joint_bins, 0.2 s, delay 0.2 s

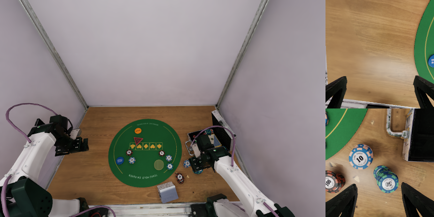R joints 13 63 43 -56 0 -5, 206 -259 94, 24 5 -97, 30 -96 2, 57. L joints 17 83 73 -70 1 7, 267 384 159, 16 3 -99, 17 -99 0, 88. Camera -64 -50 817, 69 -3 -72, -3 -100 1

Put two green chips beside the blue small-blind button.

124 128 125 131 126 126 167 128 128 128 128 128 128 255
